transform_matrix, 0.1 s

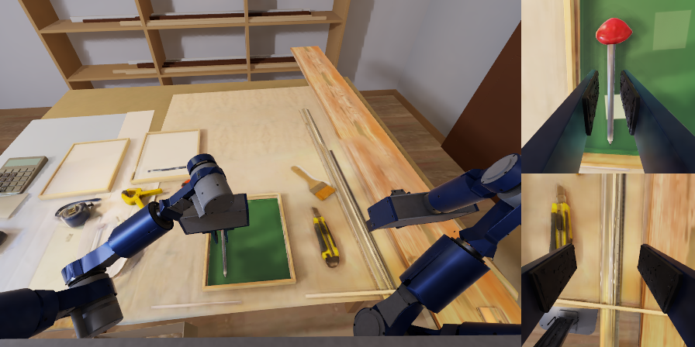R 448 -293 139, 37 4 -93, 12 -99 0, 60. L 478 109 38, 13 2 -99, 15 -99 0, 20. Base. Head 0 46. Camera 117 -3 640, 71 0 -70, 0 -100 -1
right matrix: 0.920 0.121 0.374 0.448 0.113 -0.993 0.042 -0.293 0.376 0.004 -0.926 0.139; gripper: 0.060
left matrix: 0.980 0.153 0.130 0.478 0.151 -0.988 0.023 0.109 0.132 -0.002 -0.991 0.038; gripper: 0.020
base: 0.000 0.000 0.000
head: 0.000 0.802

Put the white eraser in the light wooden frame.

right matrix: 0.919 0.122 0.375 0.448 0.114 -0.993 0.043 -0.293 0.377 0.003 -0.926 0.139; gripper: 0.059
left matrix: 0.976 0.173 0.134 0.477 0.172 -0.985 0.020 0.114 0.135 0.004 -0.991 0.061; gripper: 0.044
